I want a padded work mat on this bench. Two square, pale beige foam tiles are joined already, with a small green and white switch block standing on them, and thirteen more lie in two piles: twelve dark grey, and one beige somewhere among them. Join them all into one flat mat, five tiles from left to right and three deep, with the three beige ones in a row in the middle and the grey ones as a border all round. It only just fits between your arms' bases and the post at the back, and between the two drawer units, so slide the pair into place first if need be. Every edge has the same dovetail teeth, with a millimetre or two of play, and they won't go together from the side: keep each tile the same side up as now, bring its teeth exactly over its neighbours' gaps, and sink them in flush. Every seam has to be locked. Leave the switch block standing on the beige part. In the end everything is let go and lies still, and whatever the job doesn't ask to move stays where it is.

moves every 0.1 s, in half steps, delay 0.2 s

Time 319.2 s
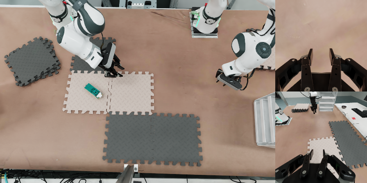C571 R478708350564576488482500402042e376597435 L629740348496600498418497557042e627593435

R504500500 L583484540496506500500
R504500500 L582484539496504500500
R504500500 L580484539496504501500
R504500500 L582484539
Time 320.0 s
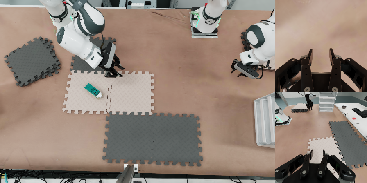C571 R478708350564576488482500402042e376597435 L654740363495600498421497561042e632590443

L581482541
R503500497 L581482541
R504500499 L580482544494498500500
R504500499 L578484544494498500500
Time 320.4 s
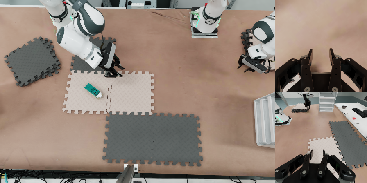C571 R478708350564576488482500402042e376597435 L667740371495600497421497561042e634590446

R504500499 L579484546494498500500
R503500497 L577484549494496500500
R503500497 L577484549496496500500
L576484550496494500500
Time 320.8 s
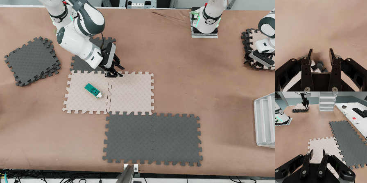C571 R478708351564576489482500402042e376597435 L678740380494600496420498560042e636589449

L576484550496494500500
L574484552496492500500
L573484555496492500500
L570484558494490500500
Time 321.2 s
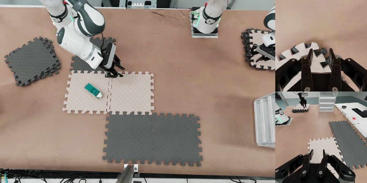C571 R478708350565576489482501402042e376597434 L689740389494600495419498558042e639589452

L569484561494490500500
L567484562494488500500
L566482564496488500500
L563482566496486500500
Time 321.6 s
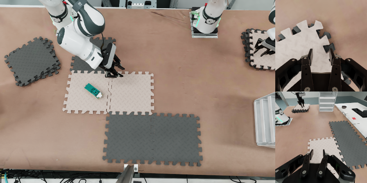C571 R478708350565576489482501402042e376597434 L699740400494600494416498554042e641589454

L561484566496486500500
L558484570496484500500
L557484572496482500500
L555484573494480500500
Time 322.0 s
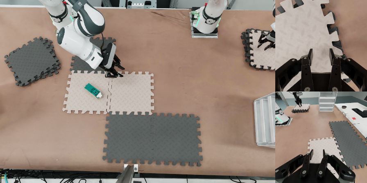C571 R478708350565575489482501402042e376597434 L708740411495600493412499548042e642589457

L553484574494480500500
L554484576494480500500
L552484576496480500500
L554486576496480500500
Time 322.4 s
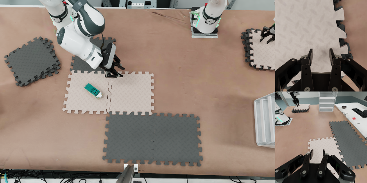C571 R478708350565575489482501402042e376597434 L715741424495600491408499539042e644589459

L555486575496480500500
L543486550496486501500
L546486546498488501500
L546488540498490501500
